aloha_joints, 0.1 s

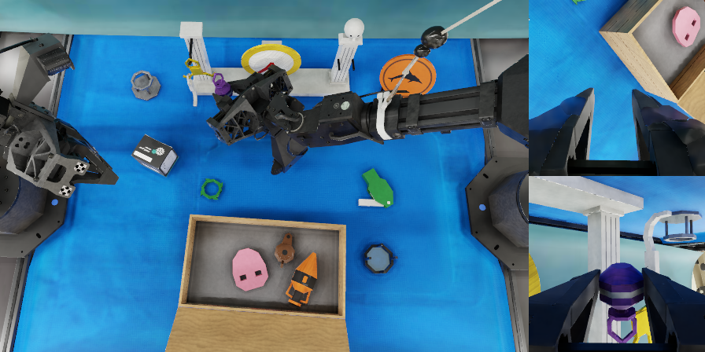R joints -10 27 12 89 -27 112, 194 79 87, 57 60 -55, -72 70 2, 28. L joints 14 -45 51 -18 52 -31, 5 218 206, -10 -58 -81, -59 -62 52, 25. Camera -137 -2 687, 28 1 -96, 2 -100 -1
[0.242, -0.780, 0.887, -0.317, 0.903, -0.540, 0.36, -0.182, 0.472, 0.208, 1.560, -0.470, 1.949, 0.40]

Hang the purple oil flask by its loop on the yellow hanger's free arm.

[0.242, -0.780, 0.887, -0.317, 0.903, -0.540, 0.36, -0.183, 0.467, 0.207, 1.556, -0.478, 1.957, 0.00]
